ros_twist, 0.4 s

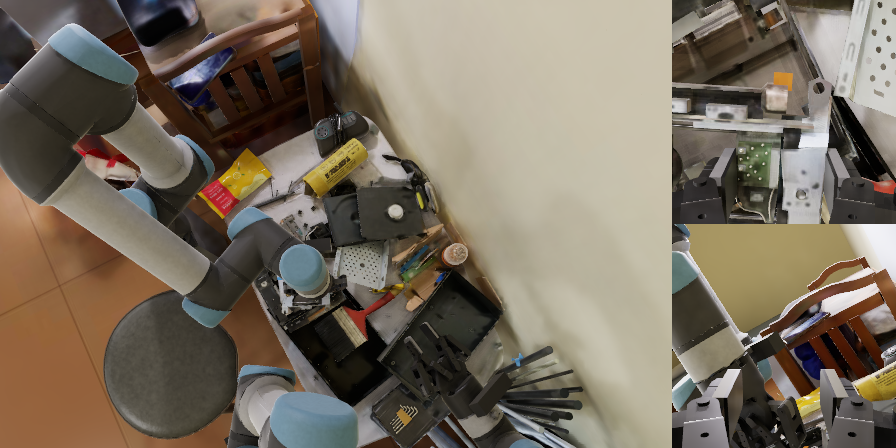R 413 -208 289, -16 99 0, 85 14 -50, 41. L 286 -25 121, 3 -9 -100, 93 -36 6, 42. Camera 281 -114 1318, 9 17 -98, 89 -46 0

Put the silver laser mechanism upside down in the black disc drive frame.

right_twist: {linear: {x: 0.000, y: 0.000, z: 0.000}, angular: {x: 0.00, y: 0.00, z: 0.00}}
right_gripper: {position: 0.041}
left_twist: {linear: {x: 0.000, y: 0.000, z: -0.009}, angular: {x: 0.00, y: 0.00, z: 0.00}}
left_gripper: {position: 0.002}
